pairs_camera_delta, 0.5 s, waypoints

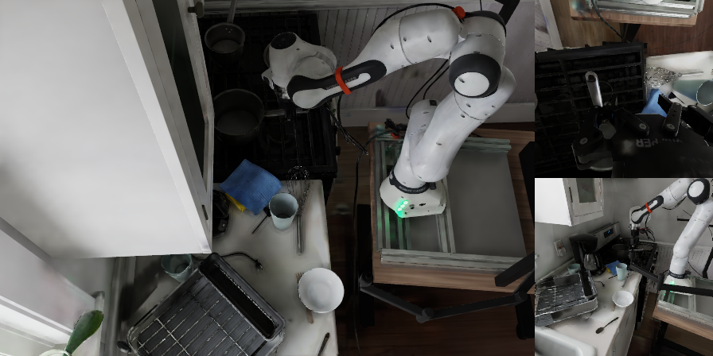R 80 -166 1486, 11 56 82, -8 83 -55, 88. Camera 1418, 0 -47 -88

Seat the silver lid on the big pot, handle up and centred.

position x=-1 y=-81 z=+28 rotation rx=+1.0 ry=-9.2 rz=-11.5 grip=-16
